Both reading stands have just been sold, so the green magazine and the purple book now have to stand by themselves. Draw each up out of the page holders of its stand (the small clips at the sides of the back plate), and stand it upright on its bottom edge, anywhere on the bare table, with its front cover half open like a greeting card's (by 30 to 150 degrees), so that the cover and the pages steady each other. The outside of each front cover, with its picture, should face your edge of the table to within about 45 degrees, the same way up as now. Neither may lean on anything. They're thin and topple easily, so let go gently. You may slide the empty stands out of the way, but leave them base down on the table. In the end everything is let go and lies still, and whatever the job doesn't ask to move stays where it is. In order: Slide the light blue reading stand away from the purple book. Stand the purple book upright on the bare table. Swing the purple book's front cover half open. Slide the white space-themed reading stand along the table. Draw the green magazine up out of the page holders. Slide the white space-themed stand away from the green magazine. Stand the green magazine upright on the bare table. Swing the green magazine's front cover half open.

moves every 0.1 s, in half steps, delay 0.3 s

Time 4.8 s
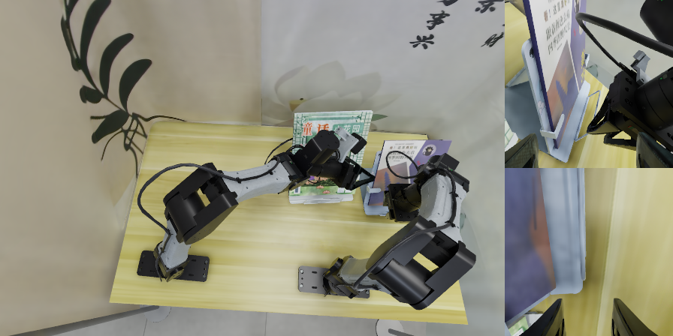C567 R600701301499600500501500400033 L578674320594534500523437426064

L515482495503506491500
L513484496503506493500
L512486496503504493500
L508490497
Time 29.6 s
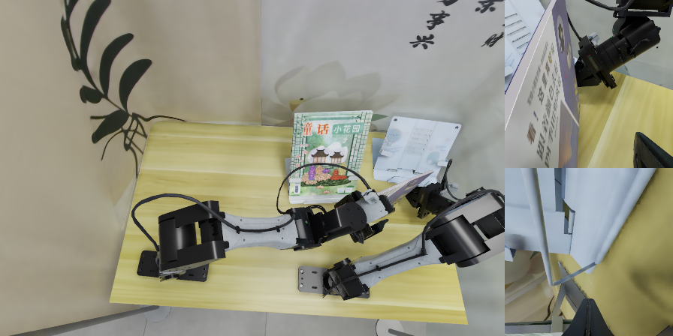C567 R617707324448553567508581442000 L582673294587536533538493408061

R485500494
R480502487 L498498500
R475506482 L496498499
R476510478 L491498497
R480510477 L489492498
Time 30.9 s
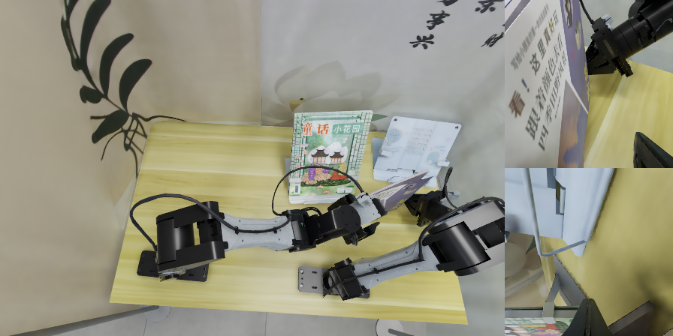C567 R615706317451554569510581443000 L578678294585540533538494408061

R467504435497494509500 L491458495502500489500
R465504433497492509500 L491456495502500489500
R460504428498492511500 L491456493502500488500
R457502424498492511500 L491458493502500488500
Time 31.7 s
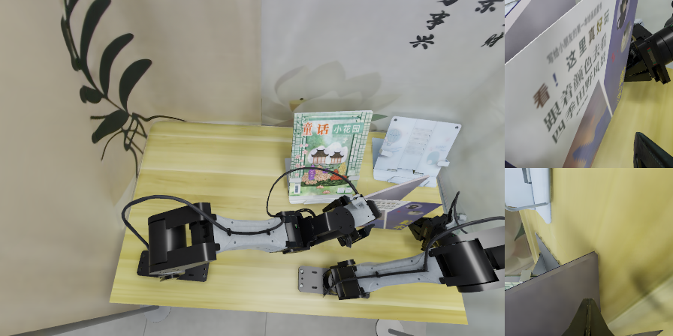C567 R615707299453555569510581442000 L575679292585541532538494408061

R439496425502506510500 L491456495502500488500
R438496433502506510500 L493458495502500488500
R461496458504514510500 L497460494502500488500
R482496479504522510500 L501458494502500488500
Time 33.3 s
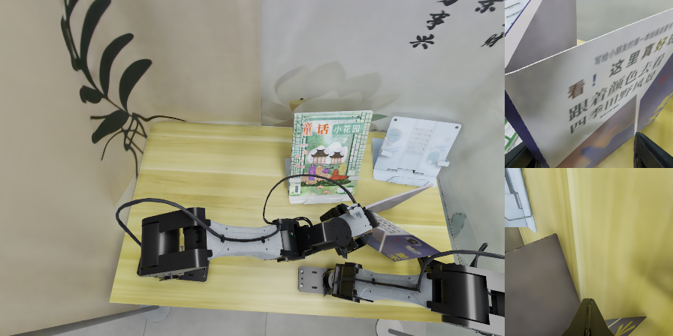C567 R619703272480559579494579439000 L573678287586541532537494407061

R495494505511506518500 L507458503502498488500
R491496508511506516500 L506460509502498489500
R487500508511504516500 L504464510502498489500
R487500508509504517500 L503476508501498494500
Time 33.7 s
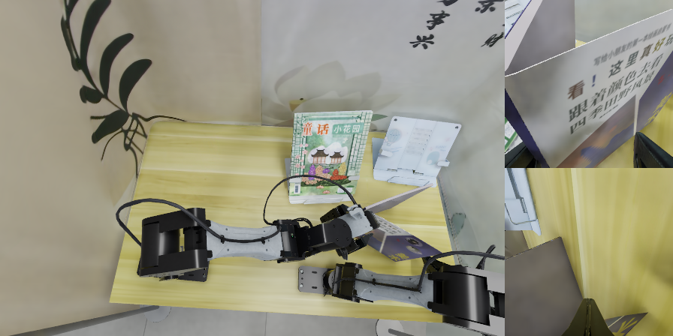C567 R621701271481558579492579439000 L573678286586540532537494407061

R487500508509504517500 L499490508
R487502508509504515500 L499498508
R491502506508504513500 L499498508
R493500505506504509500 L499498506
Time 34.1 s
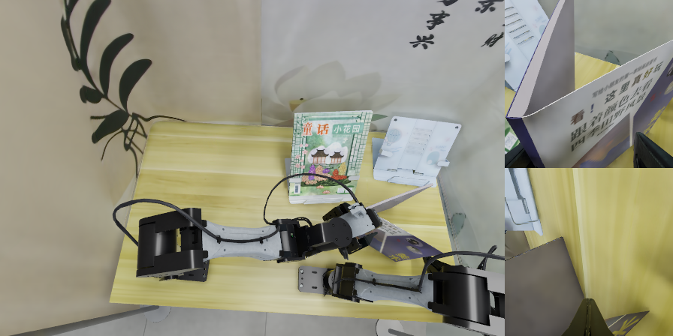C567 R621701271480558579491579440000 L574673286588536532537493407061

R494500503503502506500 L499498504
R494498503
R496500501
R496502501
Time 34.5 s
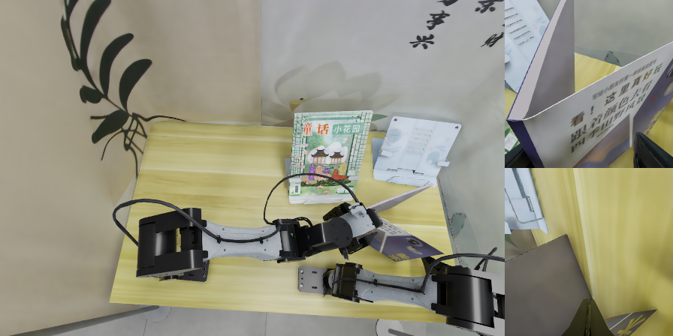C567 R620701272479554581486581443000 L574673287588536532537493407061

R496502501
hold
L498504502
L498504502
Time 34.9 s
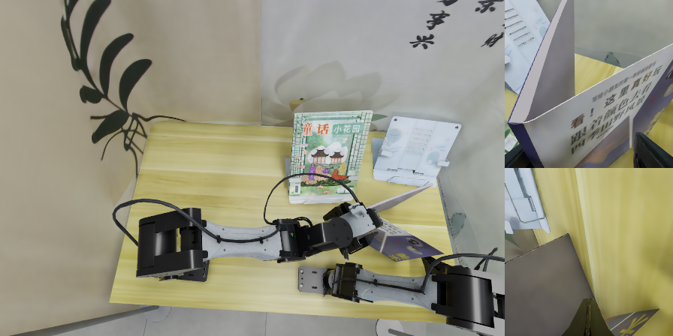C567 R620700272479554582485581443000 L574673287588535532537493407061

L500504502
hold
hold
hold
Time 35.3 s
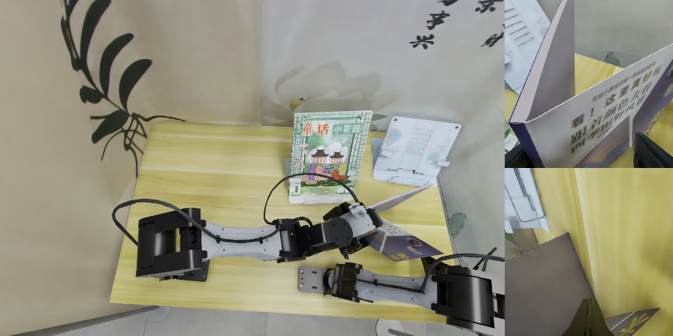C567 R620701272478553582485581443000 L574673287588536532537493407061

L500504502
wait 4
R506484523500488490532 L491504497
R512466547499478480532 L483504495
R514464546498478478522 L481504495
R519448556499474472500 L464502488
R522440557501474469500 L448502482
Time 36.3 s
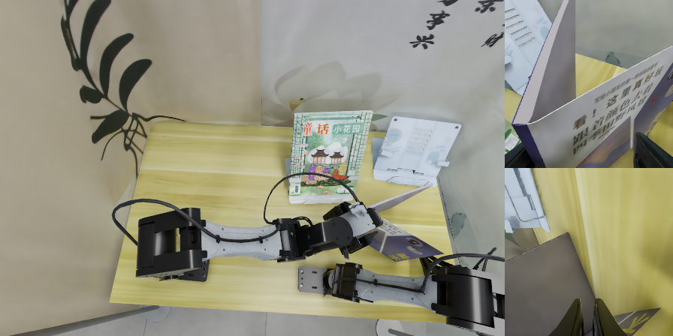C567 R619700273477553581486581443021 L574672287588536532537493407061

R518448550502480475500 L450506482
R514442559504476473500 L448498482
R510440561506476473500 L445498477
R513446553504478475500 L449504476
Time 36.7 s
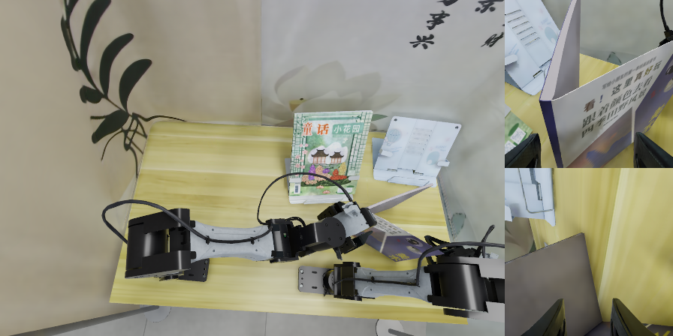C567 R621695281472558576505580441032 L569671287588535533538493408061

R512440561506476473500 L459518499498502511500
R512438563505474471500 L470536525499504516500
R511446557504478475500 L478548526499504520500
R508442561503476471500 L472554537498506523500
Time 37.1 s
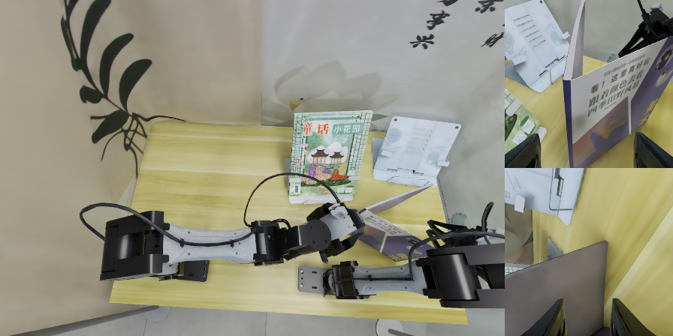C567 R622689290468561573521579443032 L562667285588533534538493408061

R507440564503474469500 L469554535498510525500
R507450552504478473500 L474548527498512523500
R503450554501476469500 L466546530496512523500
R501452555499474468500 L463546533496516523500
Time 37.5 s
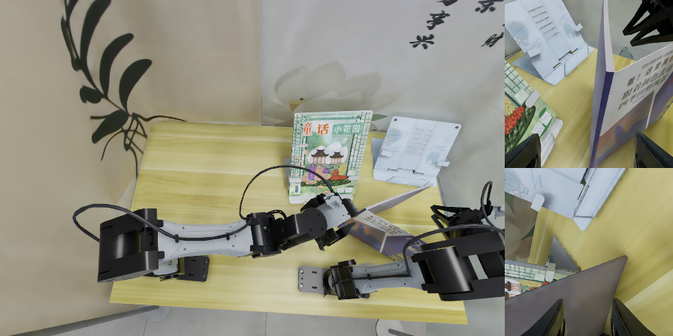C567 R623683299466564569537577448032 L559669292585539536541494409061

R503458544499478470500 L468538526495514519500
R496458549499474468500 L460534529493514519500
R491462546497474468500 L458534525491518520500
R496466537497478470500 L466526516492518515500
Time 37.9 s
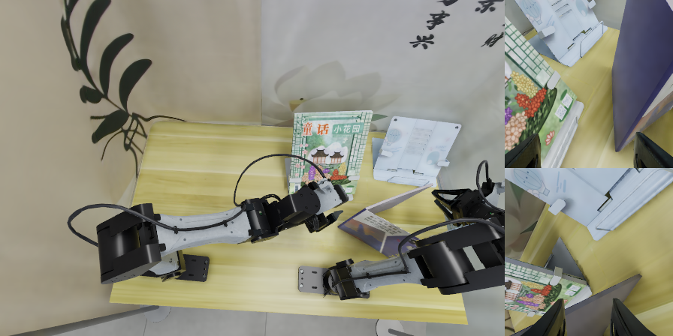C567 R623677309465567565553572454032 L553675302581548535542496409061

R489466542499472468500 L459524523490516514500
R482470539498470466500 L455522522488518512500
R485472533499474468500 L463516512489518510500
R477474532499470468500 L454512518487516508500
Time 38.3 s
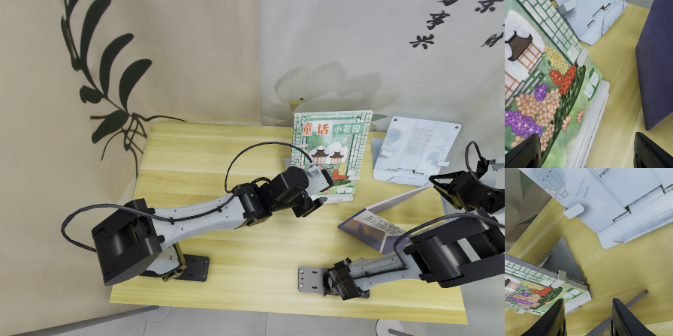C567 R621673316464572560565565461032 L546680310576556533542497409061

R474474529500468465500 L449512512483518509500
R480474526501470467500 L458510505485518505500
R470476525500468465500 L449508509482516503500
R465476522500464465500 L444510503480518501500
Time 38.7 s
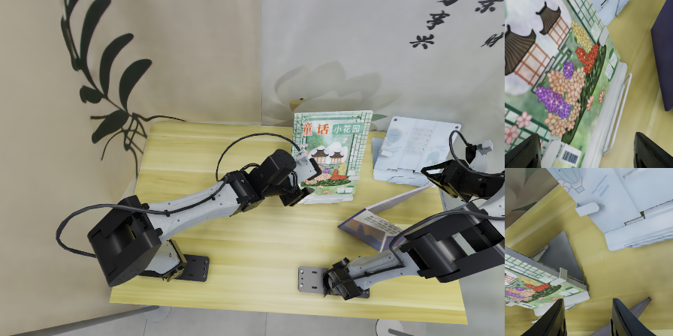C567 R616672321463577553576558469032 L538683317573562528541493409061

R472478517501470469500 L455506495482518501500
R466484514501466469500 L449500498479516497500
R462488512499464470500 L444496493477516494500
R465490510499468472500 L454496489479516493500
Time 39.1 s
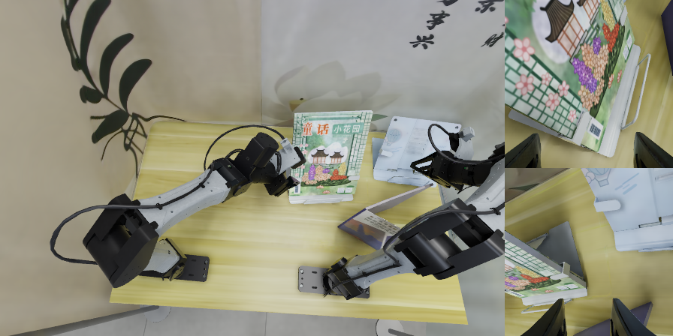C567 R609671325463581545585549481032 L528685323571566523541487410061

R455494508498466474500 L445492489478512489500
R454500502498464474500 L443486485475514486500
R464500502498470476500 L454486479479514485500
R458500503498466476500 L448478482479512481500
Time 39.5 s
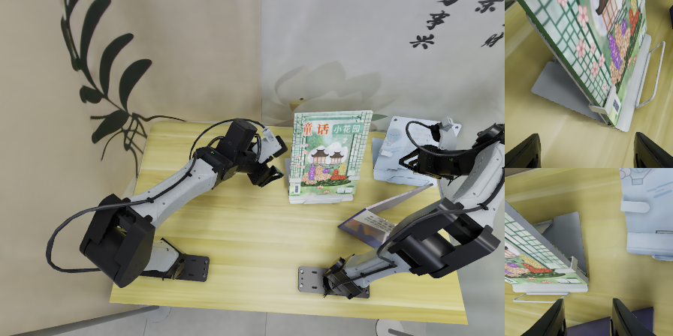C567 R602670327464586537591540495032 L518685328572568517542479412061

R456500501500464474500 L446472479478512475500
R462500500500468476500 L460472476480512477500
R458500501500464476500 L454464479481508473500
R456500501500460474500 L453458473480508467500
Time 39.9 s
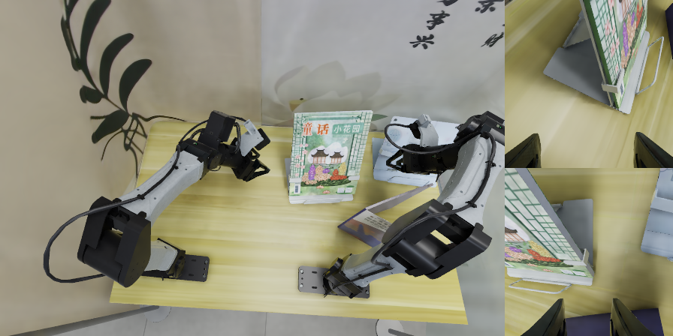C567 R594672327465589528594534508032 L508683330575565512542469415061

R443506499499454472500 L445448475481504461500
R439508496499450472500 L442442479483500458500
R442510495501452471500 L451438474485500456500
R449510496503452471500 L457434473489500455500
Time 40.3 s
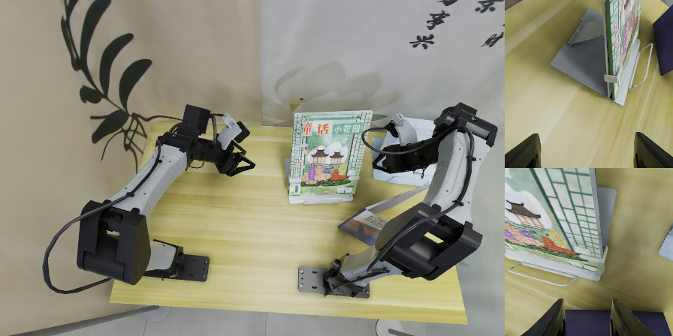C567 R584674327468593518593527525032 L497679332581558511541458419061

R451512496504450473500 L459432474491498455500
R453514496506450475500 L460430476494496452500
R456516493508450474500 L480444477496500462500
R458518491508450476500 L498460476497504470500
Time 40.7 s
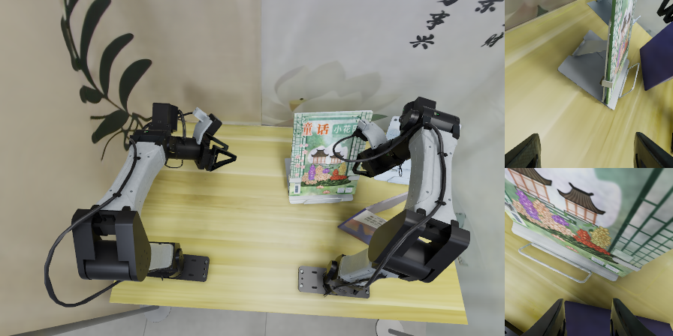C567 R572676324473596506586521547032 L486672334587546515541448425061

R460520492511448478500 L512472476496508478500
R463522494511448480500 L515478479497508482500
R464526494511448482500 L515482481498508486500
R464528494512446484500 L513482484498508486500
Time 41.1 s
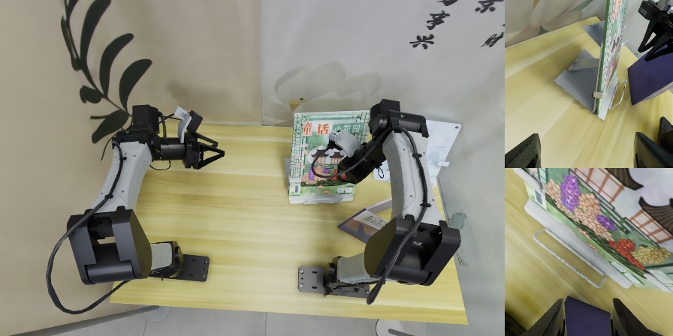C567 R562680320480598498572516567032 L480667334591536519538442428061

R467530495513446484500 L510484486498506488500
R467532495516446485500 L509488490499504492500
R467532499516446487500 L507494493
R470534501518446489500 L504498497
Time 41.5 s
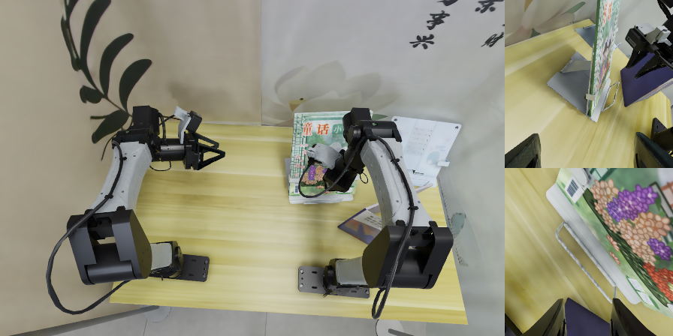C567 R554686315487599492553513584032 L481665332593532517534440427061

R482520511517460493500
R484518513517464493500
R483516517517466495500
R479520510515464495500
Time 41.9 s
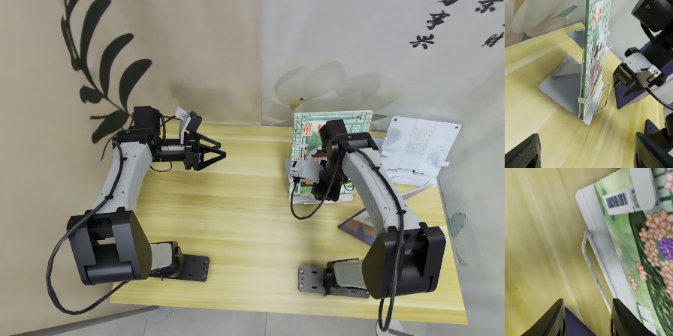C567 R548693310494599490530511595032 L482664331594529516531439427061

R486512512515472495500
R488508516515476495500
R489506518516478497500
R488508514514478498500
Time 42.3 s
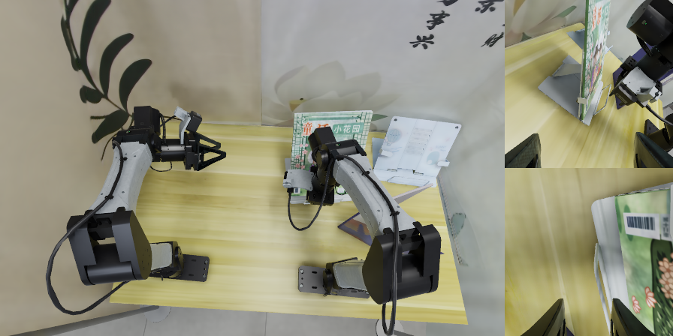C567 R545697309497600491515509598032 L482664331594529516531439427061

R490508512514480498500
R490506512514480498500
R488506512514480498500
R490504514514482498500
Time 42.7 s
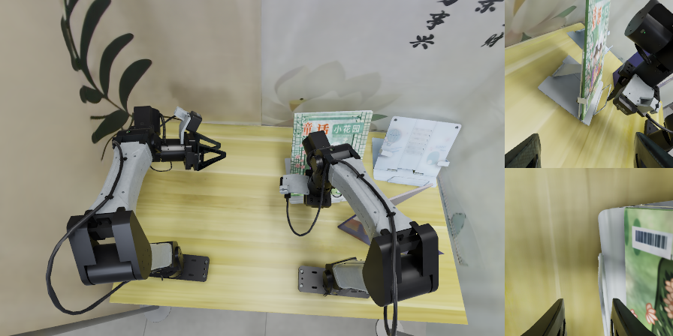C567 R544699308498600492506508600032 L482664331594529516531439427061

R493500517512486498500
R497496519512490498500
R497494519512494498500
R497494519512494498500
